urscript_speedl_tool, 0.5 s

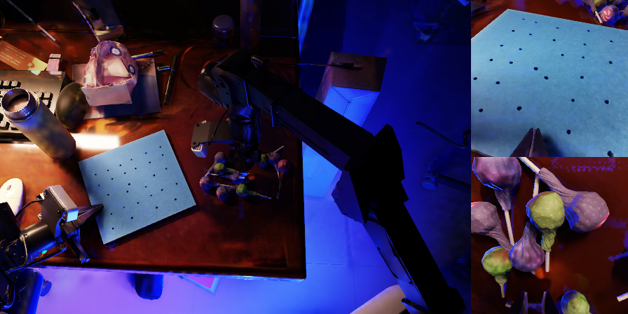R 20 717 311, 3 97 -23, 8 23 97, 12. L -279 750 225, 70 38 61, 66 -2 -75, 0. Camera 766, 0 91 41, 100 0 0

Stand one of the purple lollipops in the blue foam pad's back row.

speedl(in_tool([0.000, 0.005, 0.029, 0.02, -0.02, 0.00]), a=5) # right
rq_move(219) # right
speedl(in_tool([0.000, 0.000, 0.000, 0.00, 0.00, 0.00]), a=5) # left
rq_move(255) # left
